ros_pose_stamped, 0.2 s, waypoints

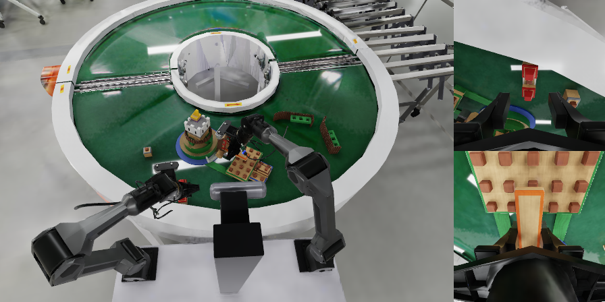R 405 -39 76, 18 24 -95, -85 53 -3, 31. L 196 168 121, 34 -2 -94, -10 99 -6, 50. Camera -181 28 920, 57 -4 -82, -5 -100 1
right_pose: {position: {x: 0.4050, y: -0.0391, z: 0.0757}, orientation: {x: -0.482, y: 0.863, z: 0.060, w: 0.139}}
right_gripper: {position: 0.0312}
left_pose: {position: {x: 0.1957, y: 0.1678, z: 0.1214}, orientation: {x: -0.054, y: 0.984, z: -0.021, w: 0.170}}
left_gripper: {position: 0.0502}

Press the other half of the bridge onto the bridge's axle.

right_pose: {position: {x: 0.3992, y: -0.0427, z: 0.0748}, orientation: {x: -0.483, y: 0.864, z: 0.062, w: 0.128}}
right_gripper: {position: 0.0000}
left_pose: {position: {x: 0.2101, y: 0.1656, z: 0.1230}, orientation: {x: -0.024, y: 0.978, z: -0.011, w: 0.205}}
left_gripper: {position: 0.0508}
